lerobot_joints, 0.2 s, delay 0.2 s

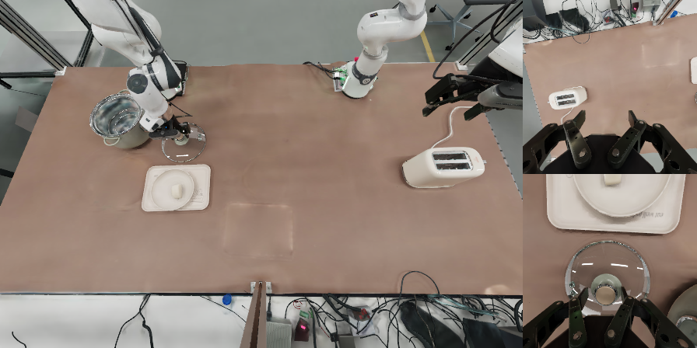R joints 7 -4 16 -166 4 164 13, 319 -389 56, 0 1 -100, 13 -99 -1, 66. L joints 5 -3 -15 -86 1 86 -1, 533 448 515, 3 1 -100, -13 -99 -1, 84. Camera 827 29 935, -34 -2 -94, 0 100 -2
{"right_j1.pos": 7.3, "right_j2.pos": -3.6, "right_j3.pos": 16.1, "right_j4.pos": -165.7, "right_j5.pos": 4.4, "right_j6.pos": 164.2, "right_j7.pos": 13.4, "right_grip.pos": 78, "left_j1.pos": 5.4, "left_j2.pos": -2.8, "left_j3.pos": -15.5, "left_j4.pos": -86.3, "left_j5.pos": 0.7, "left_j6.pos": 86.4, "left_j7.pos": -1.3, "left_grip.pos": 100}

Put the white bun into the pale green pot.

{"right_j1.pos": 6.0, "right_j2.pos": -9.0, "right_j3.pos": 14.7, "right_j4.pos": -157.5, "right_j5.pos": 4.3, "right_j6.pos": 150.5, "right_j7.pos": 10.7, "right_grip.pos": 78, "left_j1.pos": 5.4, "left_j2.pos": -2.8, "left_j3.pos": -15.5, "left_j4.pos": -86.3, "left_j5.pos": 0.7, "left_j6.pos": 86.4, "left_j7.pos": -1.3, "left_grip.pos": 100}
